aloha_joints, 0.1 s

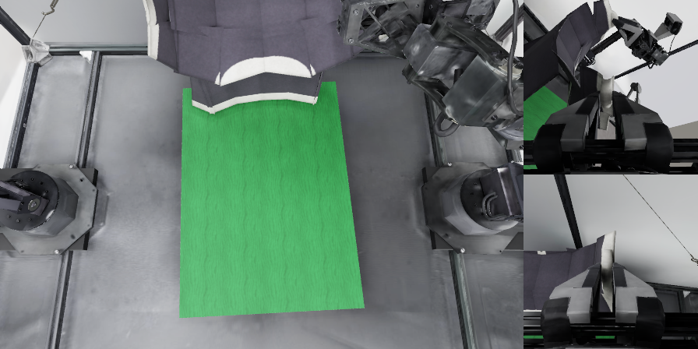R joints 4 -12 -4 -70 91 74, 185 -150 480, 93 14 -35, 14 -99 -2, 11. L joints 68 -18 9 -80 79 19, 209 160 474, -18 -97 -14, -50 -3 87, 12. Camera -156 -7 799, 29 0 -96, 0 -100 0
[1.180, -0.306, 0.163, -1.395, 1.384, 0.340, 0.17, 0.070, -0.210, -0.076, -1.227, 1.591, 1.297, 0.16]

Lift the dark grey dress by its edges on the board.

[1.229, -0.197, 0.095, -1.474, 1.460, 0.259, 0.00, -0.090, -0.229, -0.197, -1.002, 1.486, 1.182, 0.00]
